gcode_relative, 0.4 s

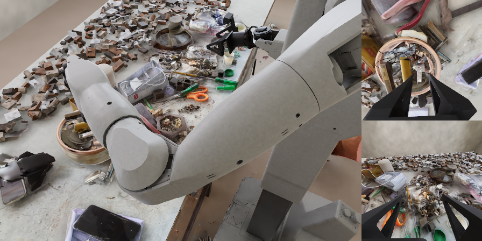R 452 -260 194, 93 -1 -36, -1 -100 1, 89. L 619 299 157, -3 -3 -100, -80 59 0, 37. Camera 52 754 904, 32 -59 -74, -88 -48 0

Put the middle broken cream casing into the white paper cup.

T2 G91 G1 X2.0 Y0.2 Z5.6 A0.0 B0.0 C0.0 S38.2
